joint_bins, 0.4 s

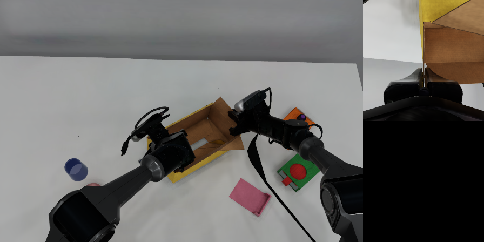R joints 5 122 -68 95 28 -108, 477 -112 146, 54 57 -62, -62 77 16, 3. L joints -44 116 -81 33 61 -98, 360 109 168, 36 28 -89, -63 78 -1, 3. Camera 37 43 1065, 41 0 -91, 2 -100 1

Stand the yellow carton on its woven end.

112 142 114 112 162 172 0 130 122 144 134 108 127 0
